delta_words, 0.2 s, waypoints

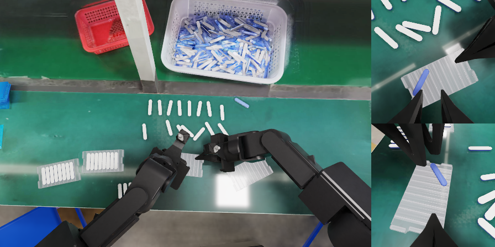R 37 878 150, -82 56 -8, -10 -1 99, 0. L -30 834 133, 23 91 34, 85 -2 -53, 21. Camera 896, 0 96 28, 100 0 0

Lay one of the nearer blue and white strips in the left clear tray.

R right 0 L left 16 down 2 away 10 tipaway 1 cw 14 tipleft 2 open 1
